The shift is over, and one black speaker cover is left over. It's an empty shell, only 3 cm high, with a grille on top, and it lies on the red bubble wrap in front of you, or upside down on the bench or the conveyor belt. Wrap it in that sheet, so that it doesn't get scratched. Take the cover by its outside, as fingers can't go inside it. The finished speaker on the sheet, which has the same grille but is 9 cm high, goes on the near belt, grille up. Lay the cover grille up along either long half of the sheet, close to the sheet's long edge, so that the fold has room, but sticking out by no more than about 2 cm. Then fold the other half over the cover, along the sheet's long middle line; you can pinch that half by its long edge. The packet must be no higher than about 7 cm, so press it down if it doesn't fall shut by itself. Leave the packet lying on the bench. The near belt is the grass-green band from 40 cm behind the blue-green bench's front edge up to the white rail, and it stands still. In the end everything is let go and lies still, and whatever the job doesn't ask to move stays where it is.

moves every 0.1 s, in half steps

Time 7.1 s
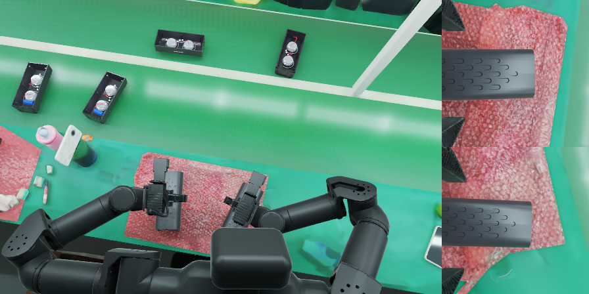C570 R532814298506599516591501458108e606730286 L460803305501598522600499497109e391722249

R494504497498502498500
R495506494
R498504496e488480515
Re492478515
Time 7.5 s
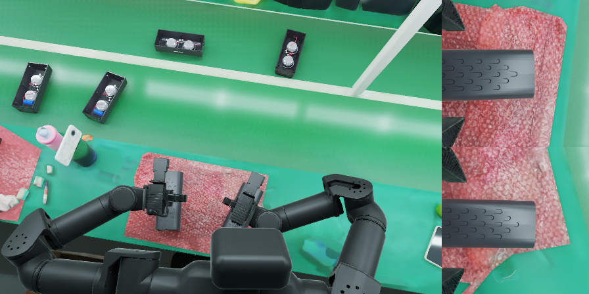C570 R531815297507599514590500456108e604729287 L460803305501598522600499497109e391722249

R500498502
R500500498
hold
hold
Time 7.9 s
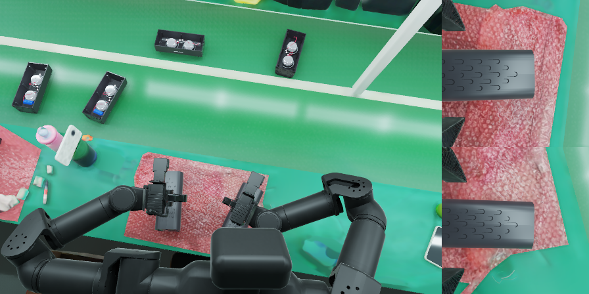C570 R531815297507599515590500457108e603728288 L460803305501598522600499497109e391722249

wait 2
R496530502 L501528506
R491558507 L503556510500496500500
R496558502 L503554506
R500552500 L502558498
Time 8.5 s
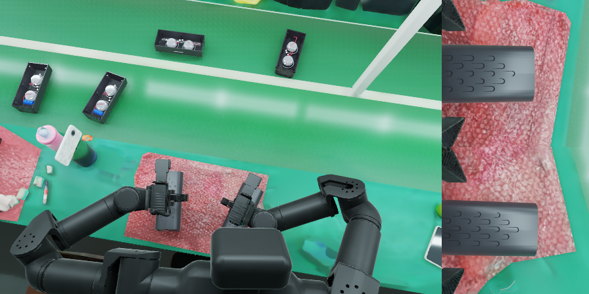C570 R529823298507599515590500457108e600732288 L461812307501597523600499499109e394728249

R500554500e482510502 L500568498
R502554498e482510502 L501572492
R504536502 L499548494
R504526502 L497530494
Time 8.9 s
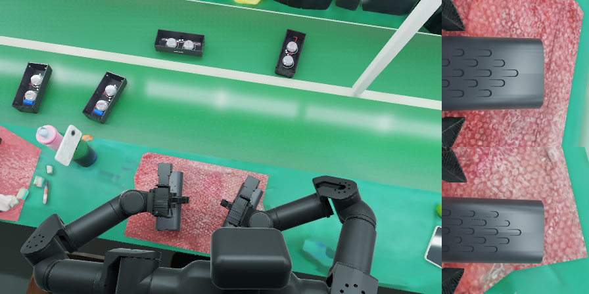C570 R529832298507599515590500457108e598734287 L461823307501597522600499499109e396734248

R502516498500502500472 L498514496498500500472
R502508498500502500472 L500508496498500500472
R502502500500500500476 L500502498500500500476
R500502502500500500488 L500502500500500500488
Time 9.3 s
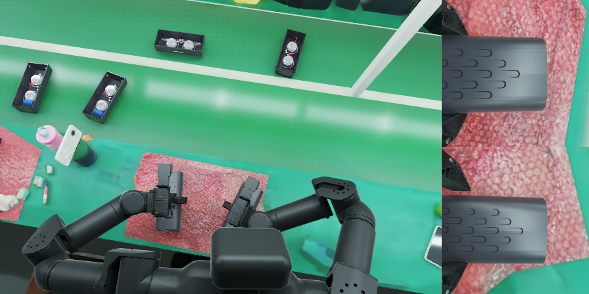C570 R529833298507599515590500457092e598734287 L461824306501598522600499499093e396734248

R500502502500500500489 L500502498500500500489
R500502502500500500489 L500502498500500500488
R500476502 L500454500
R502450502 L500408500
R498458504 L501426512
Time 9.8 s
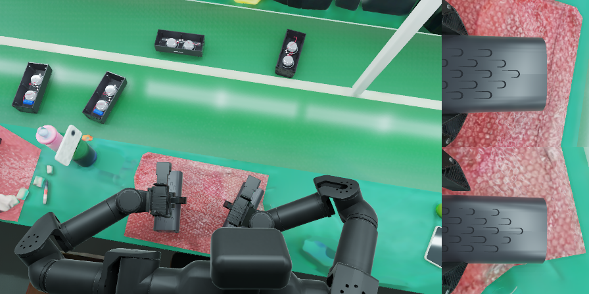C570 R530828298507599515590500457092e599733288 L461814305501598520600499499093e394730248

R496484504 L500470514
L500494502
L500496502
L500496504
L498496504
L500496504
hold
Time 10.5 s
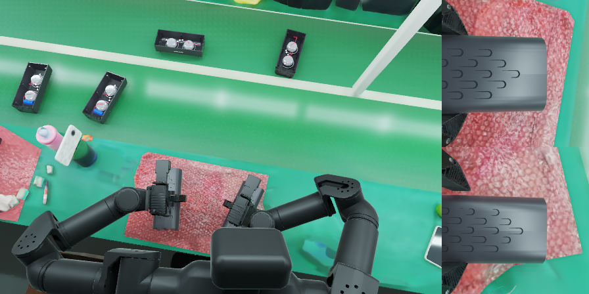C570 R530827298507599515590500457092e599732288 L461812306501598522600499499093e394729249

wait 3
R493498509500488500490 L503488528500514500490
R488498517500474500490 L508478555500526500490
R491500523502478500490 L504478558502520500490
R492500523502478500490 L505486560502522500490
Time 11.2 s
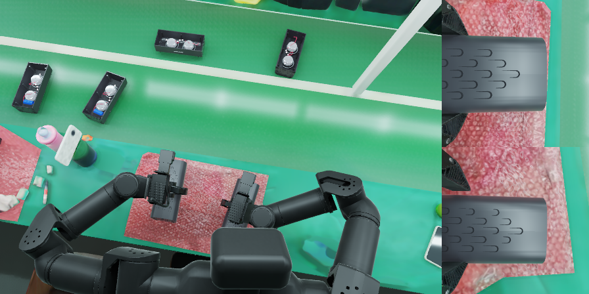C570 R527827300504599515595500470092e599728290 L462809314504598521599499484093e397732255

R488502521500472500490 L507494566500528500490
R492500521502476500490 L509492559500522500490
R492500521502478500490 L507496562500522500490
R490502519500472498490 L510502567500528500490
